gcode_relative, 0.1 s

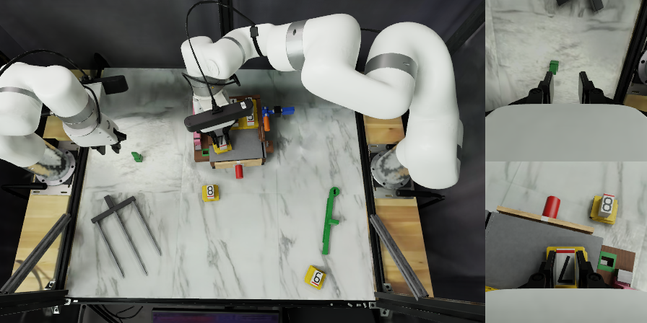R 55 3 117, -48 -17 -86, -33 94 0, 21. L 6 303 174, -1 0 -100, -11 99 0, 31. Camera -317 -66 991, 33 1 -94, 1 -100 0

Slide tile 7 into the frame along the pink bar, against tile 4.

T1 G91 G1 X0.3 Y0.6 Z-0.3 A0.0 B0.0 C-1.9 S19.4
T2 G91 G1 X0.0 Y0.0 Z0.0 A0.0 B0.0 C0.0 S32.4
